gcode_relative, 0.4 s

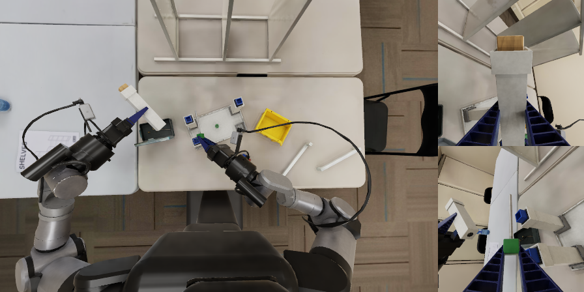R 345 42 223, 65 68 -33, 7 -49 -87, 22. L 431 227 303, 75 -57 -33, -4 -54 84, 34. Camera 299 0 849, 2 -4 -100, 0 -100 4

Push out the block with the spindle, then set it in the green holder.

T1 G91 G1 X27.9 Y-27.3 Z-15.8 A9.3 B27.8 C-14.9 S0.0
T2 G91 G1 X0.0 Y0.0 Z0.0 A0.0 B0.0 C0.0 S0.0
